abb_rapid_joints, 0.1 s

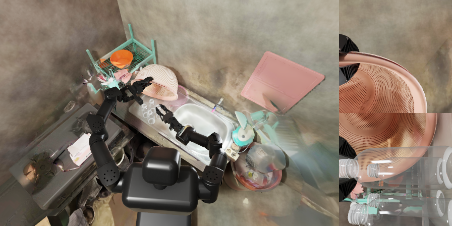R joints -60 -22 96 -70 117 28 15, 606 88 170, 73 68 0, -68 73 0, 28. L joints -85 37 -93 -44 -10 -40 16, 718 138 364, 66 -75 2, 2 -1 -100, 11. Camera -122 -47 1397, 49 3 -87, 7 -100 0
T_ROB_R: MoveAbsJ [-59.8,-22.0,95.6,-70.1,117.3,28.1,14.6], vmax, fine, tool0;
T_ROB_R: g_MoveTo 27.8;
T_ROB_L: MoveAbsJ [-85.4,37.0,-92.6,-43.8,-10.1,-40.2,16.0], vmax, fine, tool0;
T_ROB_L: g_MoveTo 11.1;

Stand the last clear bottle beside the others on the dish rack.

T_ROB_R: MoveAbsJ [-58.8,-18.6,95.3,-65.4,117.1,29.1,13.4], vmax, fine, tool0;
T_ROB_R: g_MoveTo 0.4;
T_ROB_L: g_MoveTo 0.0;
